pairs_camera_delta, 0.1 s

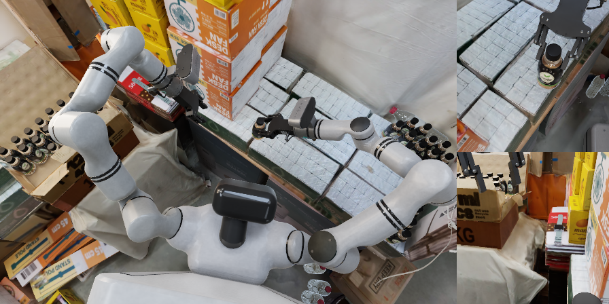R 112 -89 936, -72 -12 68, 46 -82 35, 41. L -80 -122 858, 47 35 81, -2 92 -38, 44. Camera 1073, 0 -39 -92

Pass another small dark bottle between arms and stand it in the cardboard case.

R: position x=-35 y=+5 z=-12 rotation rx=+0.5 ry=-2.5 rz=-6.0 grip=-41 | L: position x=+34 y=+1 z=+5 rotation rx=-0.4 ry=+2.9 rz=+6.7 grip=+1
